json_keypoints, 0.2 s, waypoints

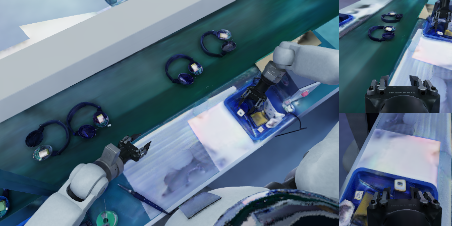R 304 -433 47, -17 55 -82, 95 30 0, 46. L 375 13 148, 32 -69 -64, -90 -43 0, 51. Camera 108 56 1008, 34 -19 -92, -49 -87 0
{"right": {"points": [324.2, -499.1, 145.2, 272.4, -443.2, 46.8, 335.4, -423.4, 47.0]}, "left": {"points": [336.5, 95.9, 225.1, 343.5, -2.2, 147.9, 407.3, 27.9, 147.7]}}

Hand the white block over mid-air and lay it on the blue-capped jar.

{"right": {"points": [325.0, -497.9, 144.4, 272.8, -442.3, 45.8, 336.8, -422.1, 46.1]}, "left": {"points": [336.5, 95.0, 225.4, 344.0, -2.9, 148.1, 406.9, 26.8, 148.0]}}
